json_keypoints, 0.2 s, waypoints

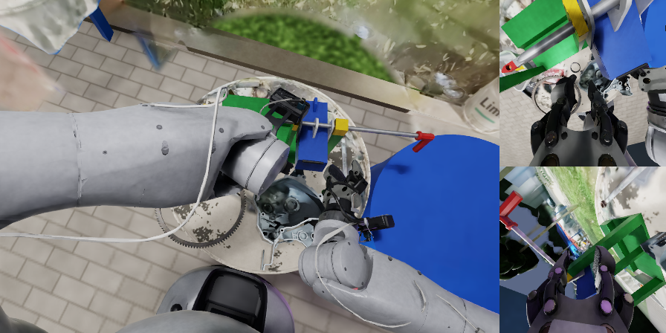R 472 -168 174, 91 -9 -40, -29 55 -78, 44. L 432 -4 224, 34 -17 -93, -31 -95 6, 19. Camera 233 -4 805, 27 8 -96, 28 -96 0
{"right": {"points": [362.1, -157.4, 221.9, 480.9, -185.3, 198.7, 462.3, -150.5, 148.8]}, "left": {"points": [390.9, 16.0, 334.8, 425.5, -22.8, 224.9, 437.5, 14.6, 222.5]}}

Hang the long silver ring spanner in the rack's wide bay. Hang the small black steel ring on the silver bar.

{"right": {"points": [362.5, -151.5, 219.4, 477.1, -185.0, 185.2, 457.2, -144.3, 139.4]}, "left": {"points": [374.5, 32.2, 308.7, 411.7, -12.1, 201.8, 426.5, 23.7, 199.1]}}
